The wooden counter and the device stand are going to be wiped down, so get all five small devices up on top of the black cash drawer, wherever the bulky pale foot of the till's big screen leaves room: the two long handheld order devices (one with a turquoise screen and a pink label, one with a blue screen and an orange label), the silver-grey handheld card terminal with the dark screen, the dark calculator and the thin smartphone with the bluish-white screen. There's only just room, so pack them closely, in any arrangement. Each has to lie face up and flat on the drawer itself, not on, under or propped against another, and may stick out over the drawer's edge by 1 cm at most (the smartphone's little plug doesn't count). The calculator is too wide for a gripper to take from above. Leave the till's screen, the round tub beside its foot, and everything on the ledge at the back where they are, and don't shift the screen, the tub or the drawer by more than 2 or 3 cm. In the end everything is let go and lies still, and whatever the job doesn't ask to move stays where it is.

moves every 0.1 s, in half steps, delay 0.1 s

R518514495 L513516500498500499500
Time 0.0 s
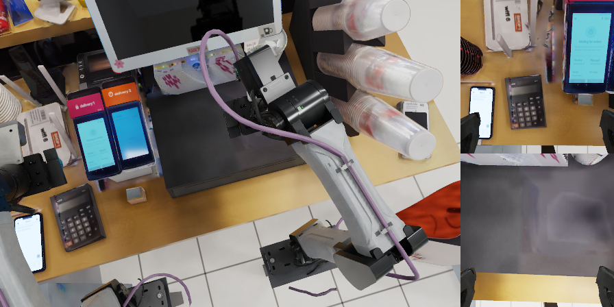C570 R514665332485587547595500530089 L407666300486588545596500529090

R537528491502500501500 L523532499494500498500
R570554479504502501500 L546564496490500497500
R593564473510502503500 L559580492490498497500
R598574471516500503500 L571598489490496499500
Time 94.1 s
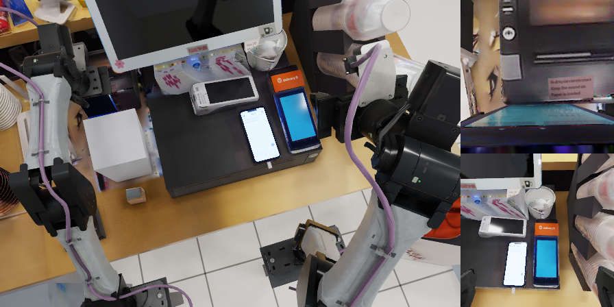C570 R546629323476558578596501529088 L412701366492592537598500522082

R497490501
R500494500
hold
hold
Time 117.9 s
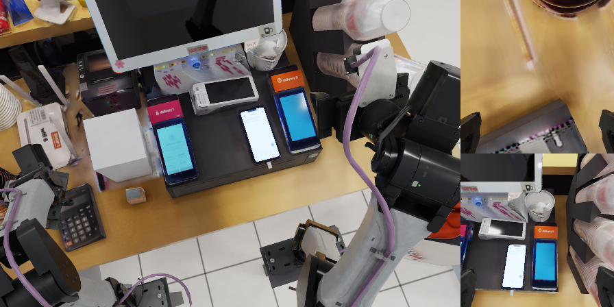C570 R546627323476556579595499530088 L383730297458591501504501600089

L496516499499498502500
L494534500
L497552497498498499500
L502562488
L511550478495498488500
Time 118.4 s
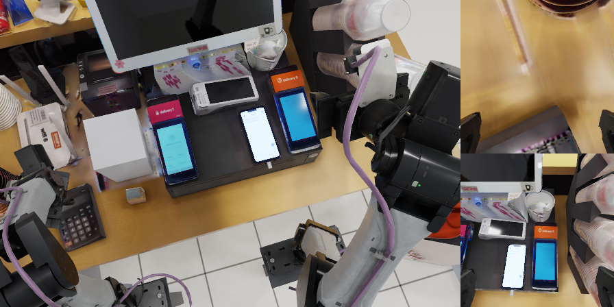C570 R546627323476556579595499530088 L383734298457590501504501600089

L516532476498500480500
L529518463499500470500
L544514449498502461500
L556510436495504456500
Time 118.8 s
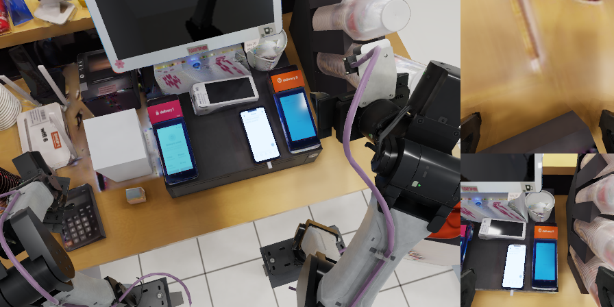C570 R546627323476556579595499530088 L383738296465594501501499600089

L568506427495506452500
L575506419493508451500
L578508414493506451500
L574506421493506458500
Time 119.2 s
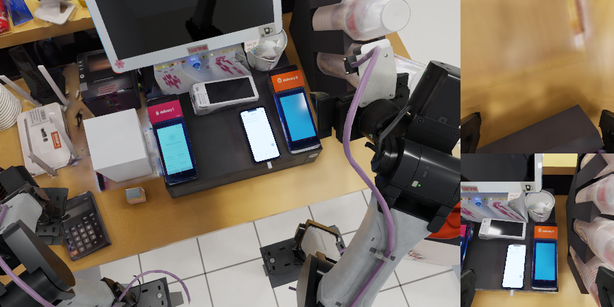C570 R546627323476556579595499530088 L387738287482598503498497600089

L568504432493506464500
L555504453492508472500
L542504467492508480500
L535504476492508485500
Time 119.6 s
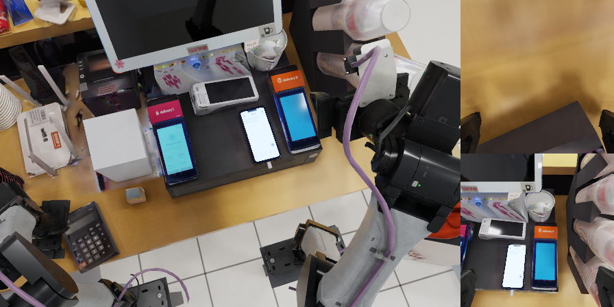C570 R546627323476556579595499530088 L392738281495600502497497600089

L531504476493508489500
L528504478493506489500
L526504477492506491500
L524502478492504491500
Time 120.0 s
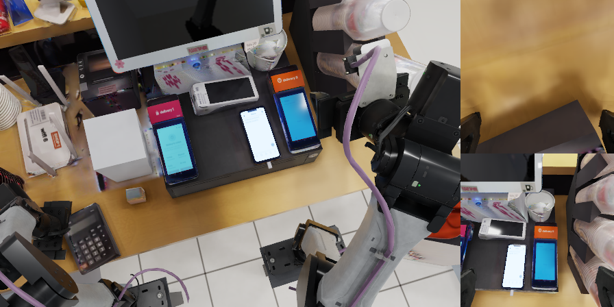C570 R546627323476556579595499530088 L394739280497600502499498600089

L518500485496504494500
L509500490
L504500495
hold
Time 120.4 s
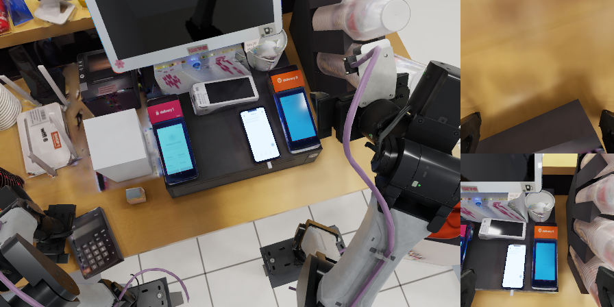C570 R546627323476556579595499530088 L397739278501600500501500600089

hold
hold
L508500490500494500500
L520500477499490502500
L533500469499486502500
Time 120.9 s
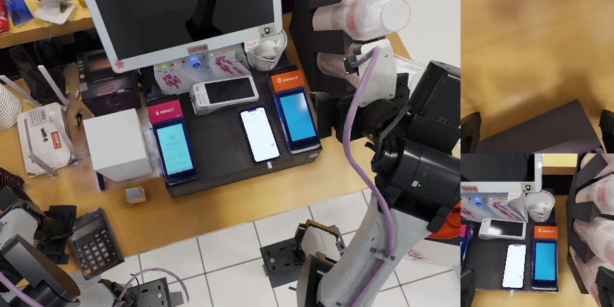C570 R546627323476556579595499530088 L398739277501600500501500600089

L540500467499484502500
L545498483501486503500
L554498496502490501500
L561498512502494501500
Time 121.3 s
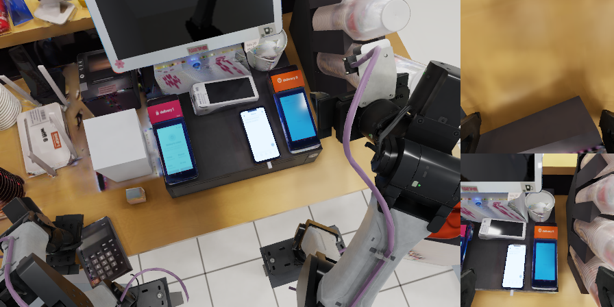C570 R546627323476556579595499530088 L404739271501600500495500600089

L565500519502496501500
L567500522
L564500523504494501500
L556500522504492501500
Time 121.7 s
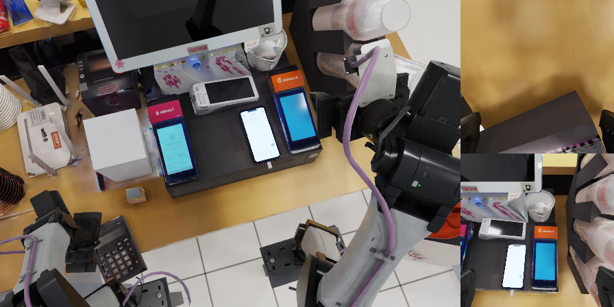C570 R546627323476556579595499530088 L415738273500600500499500600089

L548500520506490500500
L529500516504488499500
L515500511504490499500
L507500511503492499500
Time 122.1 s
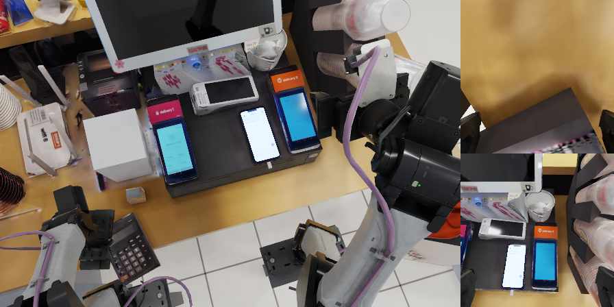C570 R546627323476556579595499530088 L422738274499600501498499600089

L505500512504494499500
L505500512
L503500511
L503500511
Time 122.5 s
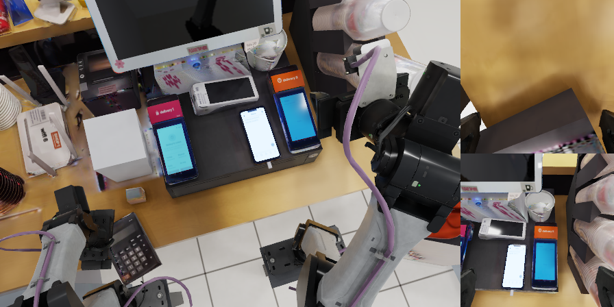C570 R546627323476556579595499530088 L422738274499600501496499600089

L501500511
L499500510
L499500510
L498500508
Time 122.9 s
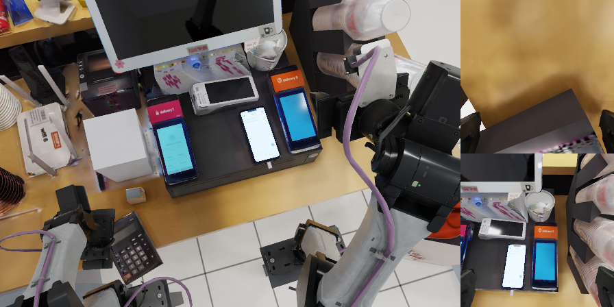C570 R546627323476556579595499530088 L422738275500600501495499600089

L498500508
L498500506
hold
hold
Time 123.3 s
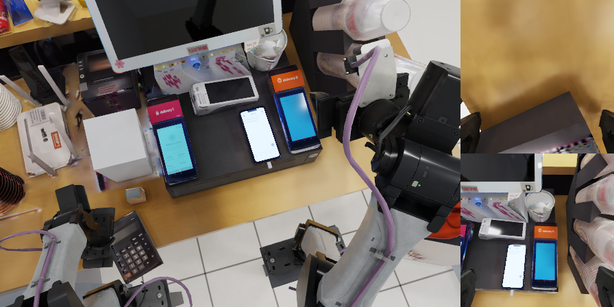C570 R546627323476556579595499530088 L422738276500600503494497600089

hold
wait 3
L516500503
L534500507
L551498512
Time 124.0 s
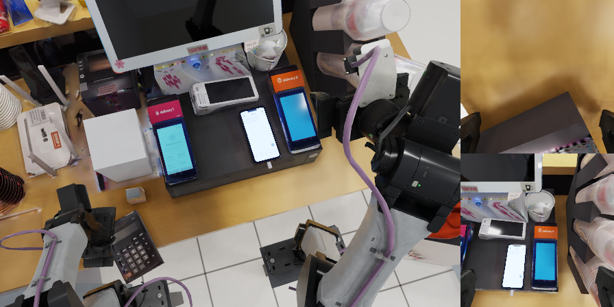C570 R546627323476556579595499530088 L424738276499600503496497600089

L556498514500494500500
L559498513500490500500
L558498515500488500500
L556498514500486500500
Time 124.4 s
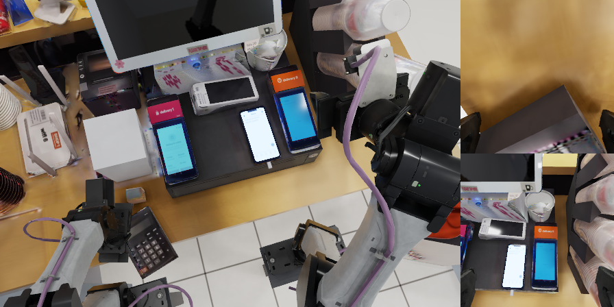C570 R546627323476556579595499530088 L433738279499600503501497600089

L557498519502486501500
L554494522502486501500
L551494525504486501500
L541492524504486501500
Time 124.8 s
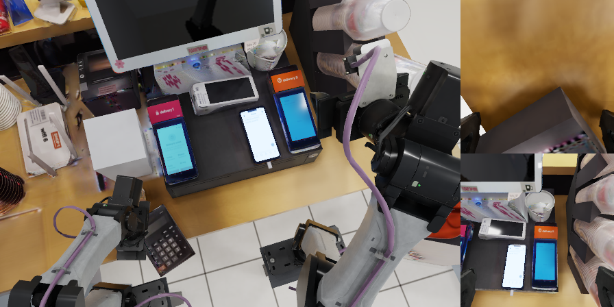C570 R546627323476556579595499530088 L444739280499600502501498600089

L533494521504488501500
L518494516504488501500
L506494513504490501500
L493472515504492501500
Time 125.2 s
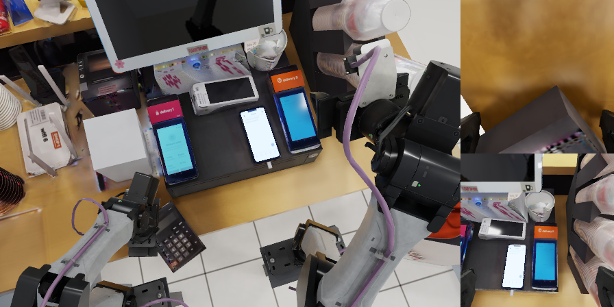C570 R546627323476556579595499530088 L449739282499600503498497600089

L487450519502494501500
L489424515501500504500
L490408505500506506500
L501416477492524518500
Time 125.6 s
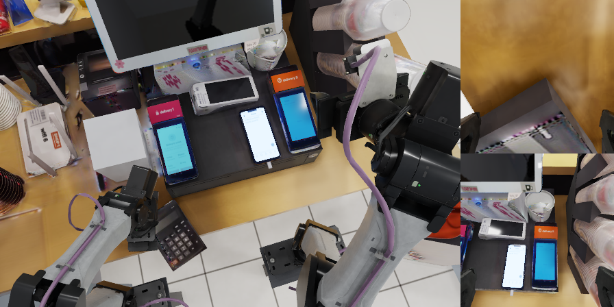C570 R546627323476556579595499530088 L449732286500600506496494600089

L507430452483538532500
L515450435477554545500
L511460432477558551500
L506470437478558556500
